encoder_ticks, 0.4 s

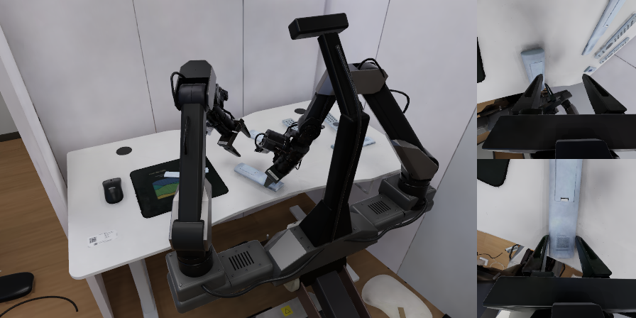R joints 64 126 -60 0 -23 31, 226 8 29, 40 18 -90, 44 -90 2, 49. L joints -27 127 -88 28 -29 -62, 362 52 97, 0 -59 -81, 52 -69 50, 72. Camera -472 418 694, 75 -31 -59, -39 -92 0
2772,3482,1368,2044,1787,2405,49,1735,3488,1044,2362,1723,1338,72

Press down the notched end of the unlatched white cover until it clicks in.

2464,3320,1593,1876,2106,1828,36,1820,3411,1380,1692,1535,1058,72
